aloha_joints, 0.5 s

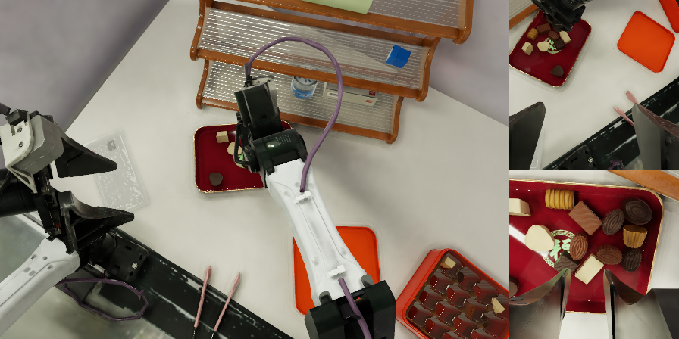R joints 51 136 121 -44 6 8, 370 112 78, 41 32 -85, 63 -78 1, 31. L joints -2 35 69 -68 35 5, 135 213 319, 70 -56 -44, -50 -83 24, 86. Camera 150 -2 761, 23 14 -96, 51 -86 0
[-0.032, 0.612, 1.204, -1.180, 0.612, 0.092, 1.00, 0.892, 2.372, 2.108, -0.769, 0.109, 0.139, 0.36]

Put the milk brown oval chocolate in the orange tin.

[-0.032, 0.612, 1.204, -1.180, 0.612, 0.092, 1.00, 0.907, 2.428, 2.168, -0.760, 0.097, 0.155, 0.35]
